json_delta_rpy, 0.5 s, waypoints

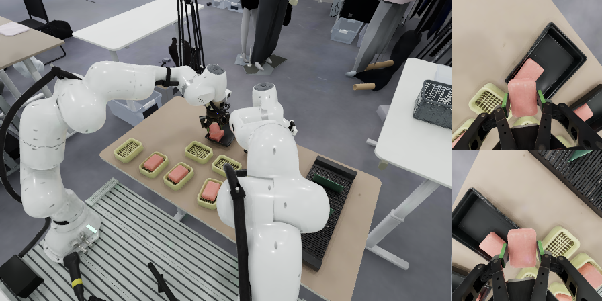R 652 -126 95, 12 -14 -98, -78 -63 0, 55. L 645 162 93, 9 11 -99, 74 -67 -1, 55. Camera -68 -365 900, 57 37 -74, 54 -84 0

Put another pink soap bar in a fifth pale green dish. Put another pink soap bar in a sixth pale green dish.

{"right": {"position": {"x": -93.5, "y": -21.2, "z": -3.2}, "rotation": {"roll": -0.4, "pitch": 0.1, "yaw": -37.3}, "grip": 0.38}, "left": {"position": {"x": -90.3, "y": 18.6, "z": -4.8}, "rotation": {"roll": 0.1, "pitch": -0.4, "yaw": 37.6}, "grip": 0.38}}
